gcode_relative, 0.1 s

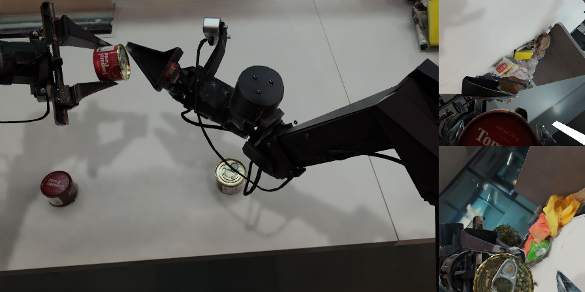R 389 96 217, 52 82 23, 56 -12 -82, 87. L 393 152 201, 37 -82 -44, 82 7 56, 52. Camera -42 9 609, 56 -3 -83, -6 -100 0

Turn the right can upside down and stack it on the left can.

T1 G91 G1 X-0.7 Y-6.1 Z0.1 A-1.4 B-0.3 C-0.2 S87.4
T2 G91 G1 X-2.9 Y3.2 Z-2.1 A1.6 B-0.4 C-0.6 S39.9
